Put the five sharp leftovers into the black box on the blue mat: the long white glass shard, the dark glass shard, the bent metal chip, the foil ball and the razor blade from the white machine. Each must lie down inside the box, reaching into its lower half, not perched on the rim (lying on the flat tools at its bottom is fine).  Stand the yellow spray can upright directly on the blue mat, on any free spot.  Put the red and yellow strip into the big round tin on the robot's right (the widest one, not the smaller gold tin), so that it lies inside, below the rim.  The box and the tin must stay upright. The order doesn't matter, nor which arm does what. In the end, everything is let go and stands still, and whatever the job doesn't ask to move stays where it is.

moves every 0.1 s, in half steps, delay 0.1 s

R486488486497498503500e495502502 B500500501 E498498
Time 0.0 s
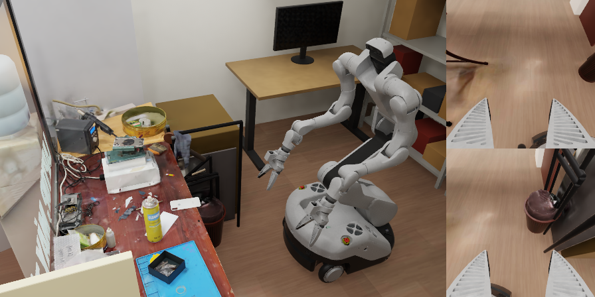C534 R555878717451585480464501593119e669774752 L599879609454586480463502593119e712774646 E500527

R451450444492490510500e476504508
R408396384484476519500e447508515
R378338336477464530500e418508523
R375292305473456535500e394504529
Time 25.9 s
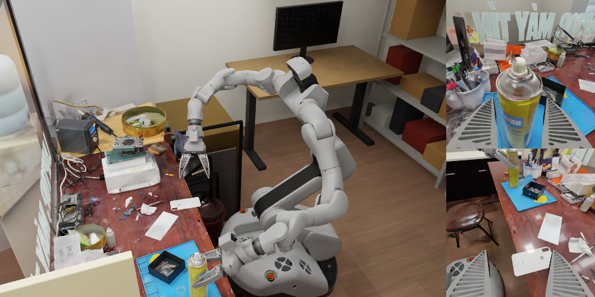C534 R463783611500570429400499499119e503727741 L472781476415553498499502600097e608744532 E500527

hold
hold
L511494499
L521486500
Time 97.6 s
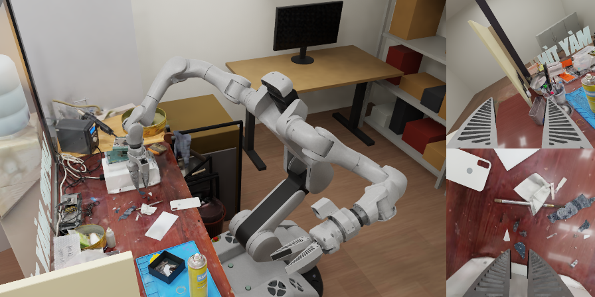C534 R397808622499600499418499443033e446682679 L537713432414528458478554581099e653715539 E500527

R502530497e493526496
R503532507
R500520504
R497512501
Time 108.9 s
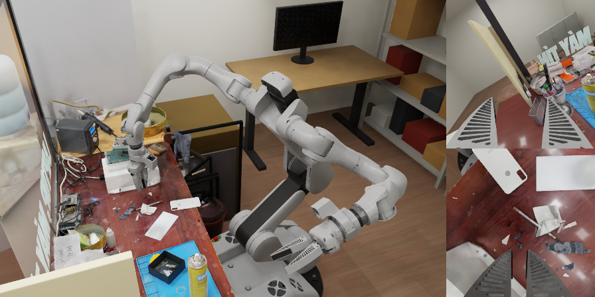C534 R400803614500600499459499409028e445673671 L537713432414528458478554581099e653715539 E500527

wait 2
R500514500
R500526500
R502534501e495538508
R500534500e495544511
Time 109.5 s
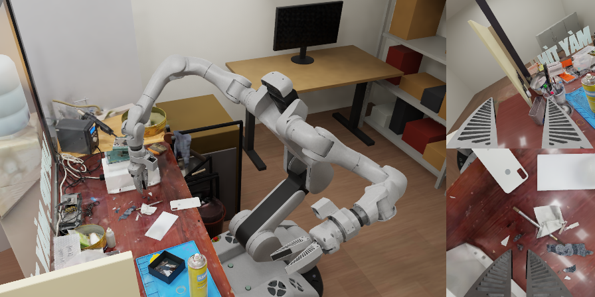C534 R400805613500600499460499409028e444675671 L537713432414528458478554581099e653715539 E500527

R505540510
R503538507499504497500
R499530502
R501528503
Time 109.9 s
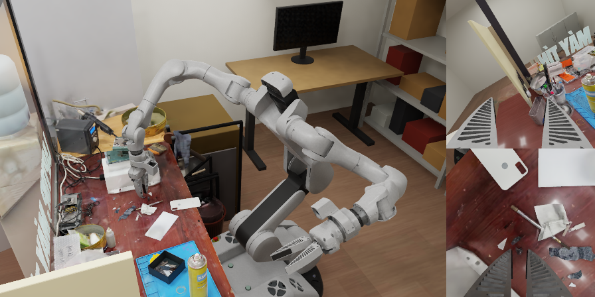C534 R400811614500600498459499409028e443681672 L537713432414528458478554581099e653715539 E500527

R500520500e498526503
R500512500e498524506
R504512509
R503510507
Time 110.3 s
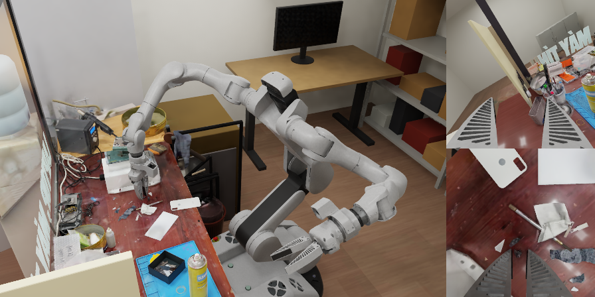C534 R400814613500600498459498409028e443684673 L537713432414528458478554581099e653715539 E500527

R501506503
R499504502
R499504502502500501495
R499504502502500501495
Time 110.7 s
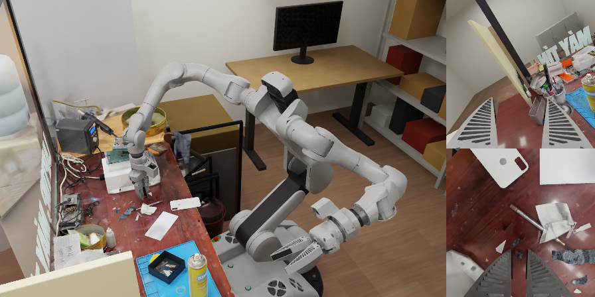C534 R400815614500600498458498409026e443684673 L537713432414528458478554581099e653715539 E500527

R500504500501500498494
R500502500501500498494
R503502502500500500494
R503500499500500500494
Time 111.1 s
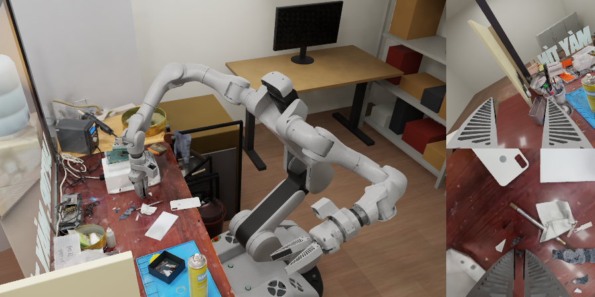C534 R400815614500600499459499409017e443685672 L537713432414528458478554581099e653715539 E500527

R500500500500500500494
R500500500500500500495
R500500500500500500495
R500500500500500500495
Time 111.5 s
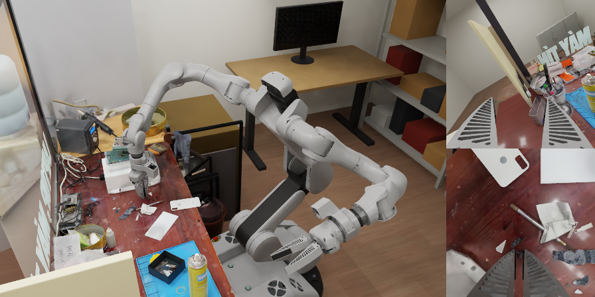C534 R400815614500600499459499409014e443684673 L537713432414528458478554581099e653715539 E500527

R500488500500500500507
R500476500
R500468500
R500468500
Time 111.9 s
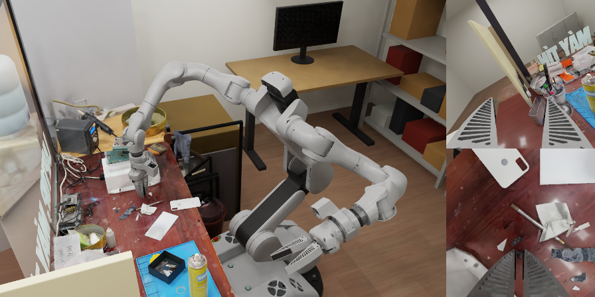C534 R400812614500600499459499409014e443683673 L537713432414528458478554581099e653715539 E500527

R499468497
R501468498e506498513
R501468498e506500513
R498468499
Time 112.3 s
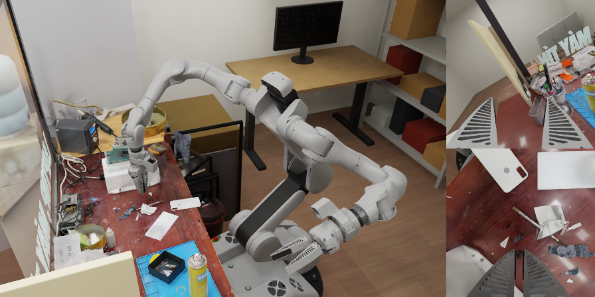C534 R401806614501600499459499409014e444682675 L537713432414528458478554581099e653715539 E500527

R496480500
R494490498
R496496500
R497498501
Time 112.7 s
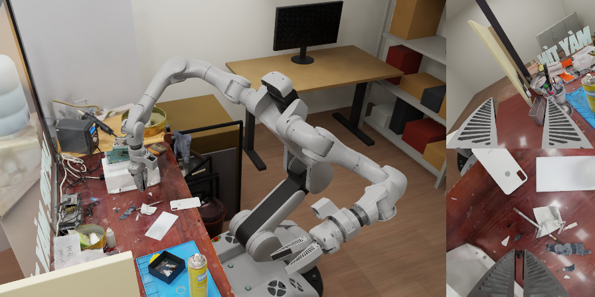C534 R401803614501600498459499409014e445681676 L537713432414528458478554581099e653715539 E500527

R496498500
R496498500
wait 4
R494496491500502500500e495498492
R483490463499506502500e487494468
R476486423497512501500e478492438
R475486375494516498500e470496405
R489488332489518498500e470504379
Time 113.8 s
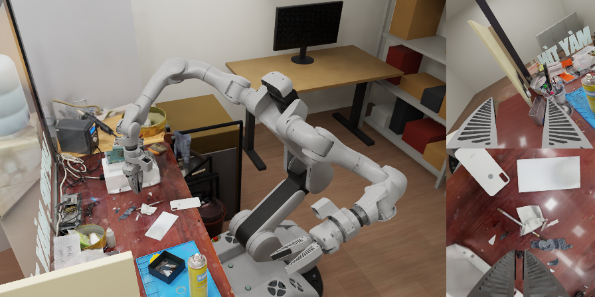C534 R396799602499600496453496412014e442680667 L537713432414528458478554581099e653715539 E500527

R518494289485516493500e479514358
R558500257481516488500e489528346
R600506239479514482500e506542342
R641512246478512474500e521550348
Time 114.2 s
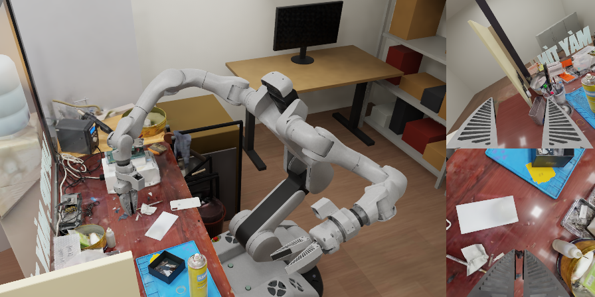C534 R401794557504598482441488420014e439682641 L537713432414528458478554581099e653715539 E500527

R666512269479510473500e533554362
R668508306484508473500e539552387
R644508359489506476500e537546417
R595510418494502484500e525532450
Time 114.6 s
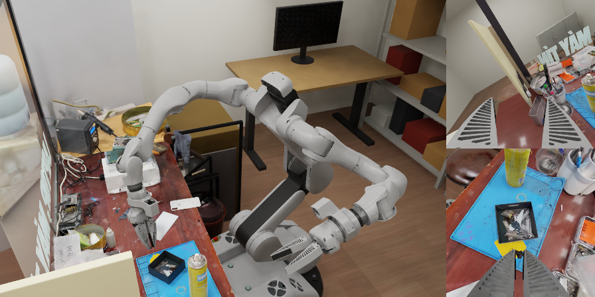C534 R431793513520593468433488426014e444690617 L537713432414528458478554581099e653715539 E500527

R543512470498500492500e511516479
R514508493
R506506502
R506506502
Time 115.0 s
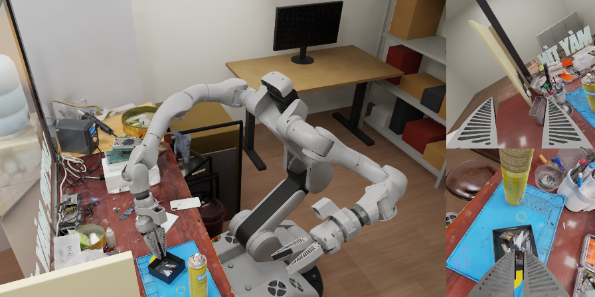C534 R440793505524591466433490427014e447694611 L537713432414528458478554581099e653715539 E500527

R506506502
R506506502
R503506502
R503504502
hold
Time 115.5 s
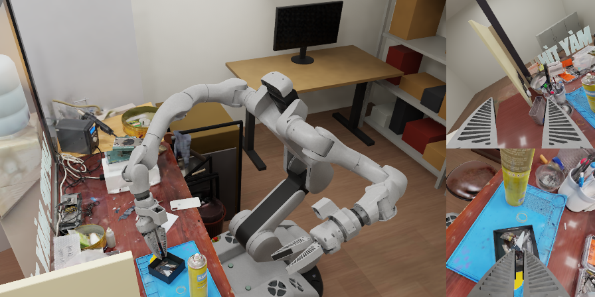C534 R440794505524591466433491427014e447694611 L537713432414528458478554581099e653715539 E500527

hold
hold
hold
R498512499
R498524499
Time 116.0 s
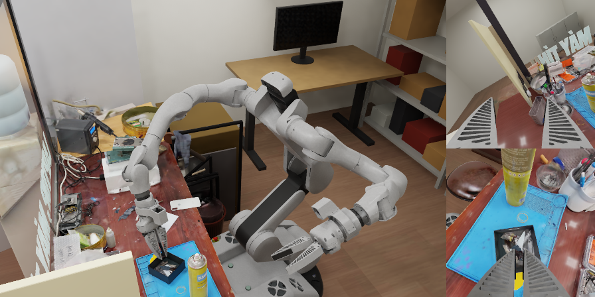C534 R441794505525591466433491427014e447694611 L537713432414528458478554581099e653715539 E500527

R498532499
R498534499
R496534500500500500500
R497524501
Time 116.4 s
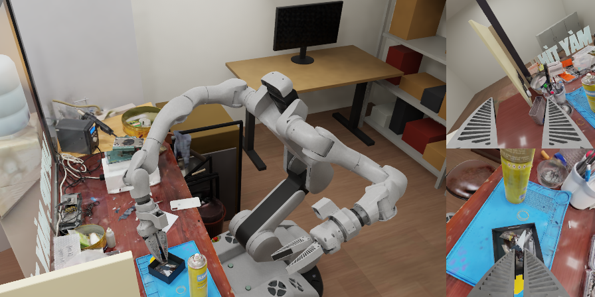C534 R441800505525590466432491427014e448698610 L537713432414528458478554581099e653715539 E500527

R496520502
R497518501
R497514501499500502514
R496506500499500502511
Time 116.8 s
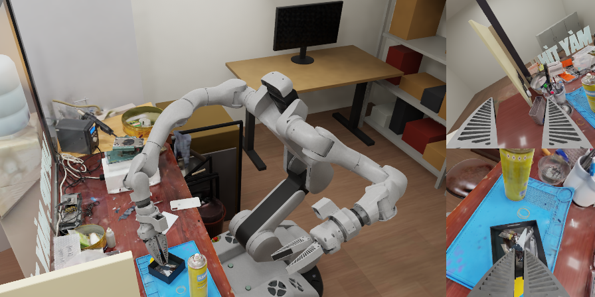C534 R441803505525590465432491427017e448700610 L537713432414528458478554581099e653715539 E500527

R496504502502500501506
hold
hold
R498502503
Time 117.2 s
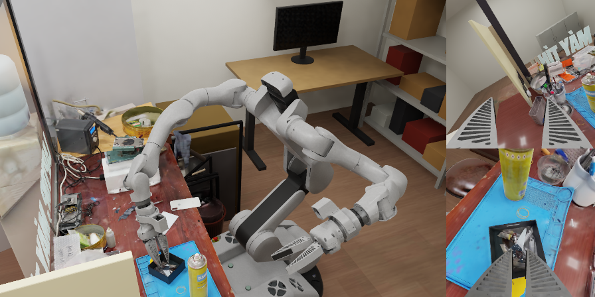C534 R440803505525590465432491427024e448701610 L537713432414528458478554581099e653715539 E500527

R499490502
R499478502
R497466498
R498462496
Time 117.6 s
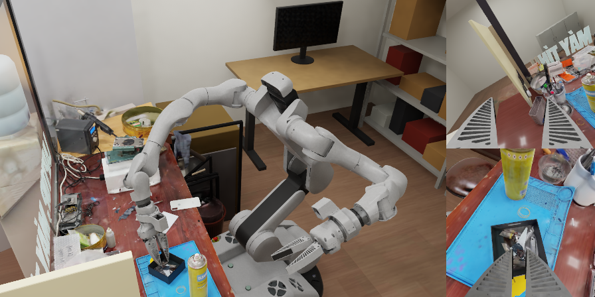C534 R440802506525591466432492427024e448699610 L537713432414528458478554581099e653715539 E500527

R500460493
R502460494
R502468494
R500468496498500499540
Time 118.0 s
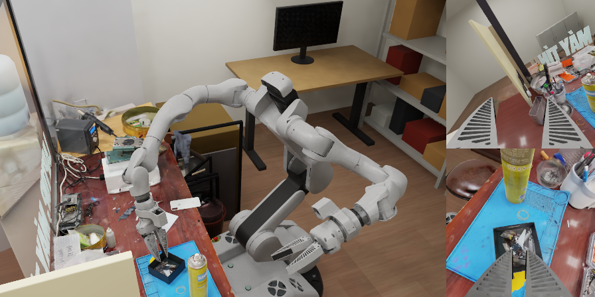C534 R440796506525591466432491427024e447695611 L537713432414528458478554581099e653715539 E500527

R502464494498500499540
R502462494497500501538
R502462494497500501519
R498460492498502499509
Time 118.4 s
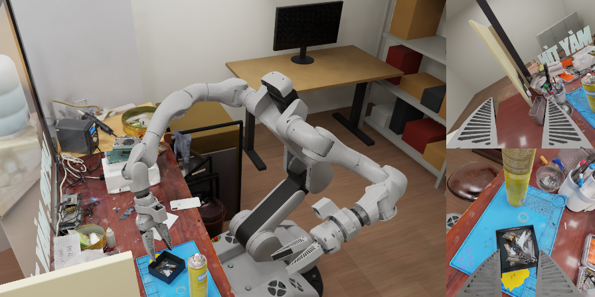C534 R440791506525591466433491427074e447692611 L537713432414528458478554581099e653715539 E500527

R498460492
R499460494
R502466494
R502478494
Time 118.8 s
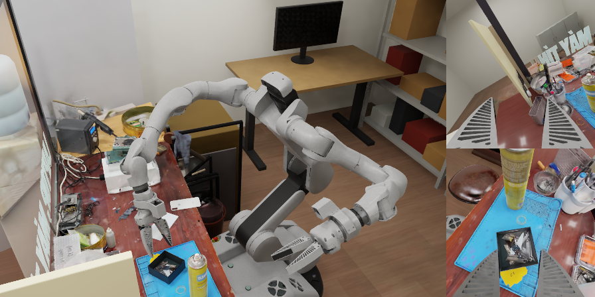C534 R440785506525591466432491427079e447689612 L537713432414528458478554581099e653715539 E500527

R502488494
R502490494
R502490494
R502490494
R502490494
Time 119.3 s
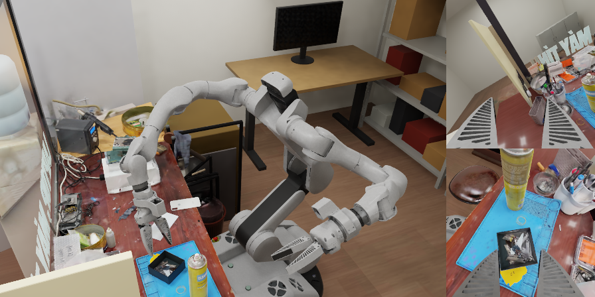C534 R440784506525591466432491427079e447688612 L537713432414528458478554581099e653715539 E500527

R500494496
hold
hold
hold
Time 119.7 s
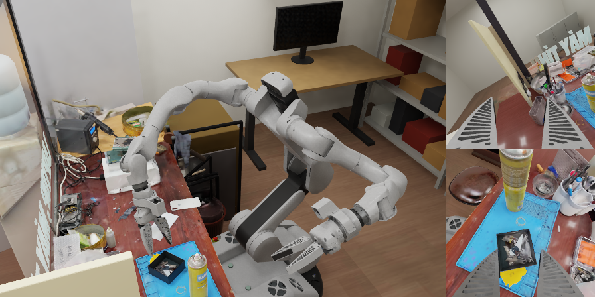C534 R440783505525591466432491427079e447687612 L537713432414528458478554581099e653715539 E500527

hold
hold
hold
hold
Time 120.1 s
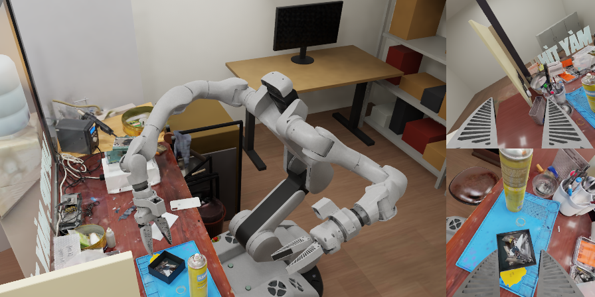C534 R440783505525591466432491427079e447687612 L537713432414528458478554581099e653715539 E500527

hold
hold
hold
hold
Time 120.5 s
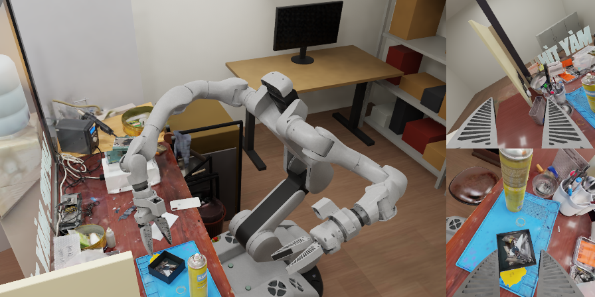C534 R440783505525591466432491427079e447687612 L537713432414528458478554581099e653715539 E500527

hold
hold
hold
hold
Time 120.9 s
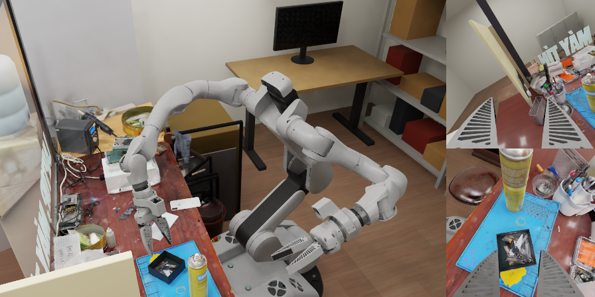C534 R440783505525591466432491427079e447687612 L537713432414528458478554581099e653715539 E500527

done
